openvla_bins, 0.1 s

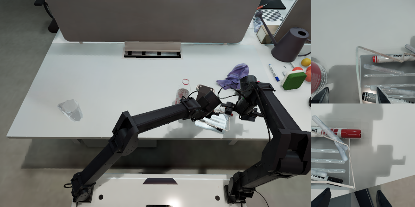R 366 61 850, 8 43 90, 94 27 -21, 50. L 207 13 879, 25 -12 96, 92 33 -20, 50. Camera 841, 1 -56 -83

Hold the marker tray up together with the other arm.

128 128 128 128 128 128 145 128 127 128 128 128 128 145
